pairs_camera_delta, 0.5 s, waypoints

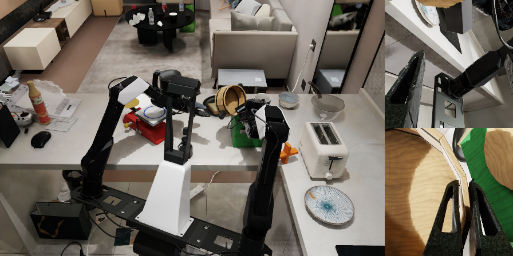R 219 -76 1360, -11 -35 93, 54 76 36, 7. L 64 -70 1331, 90 29 -33, -19 -43 -88, 60. Camera 1003, -1 -77 -63

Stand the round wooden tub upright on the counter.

R: position x=-70 y=+30 z=+44 rotation rx=-17.9 ry=+11.7 rz=-25.4 grip=-7 | L: position x=-45 y=+38 z=+2 rotation rx=+30.3 ry=-2.0 rz=+13.8 grip=-1
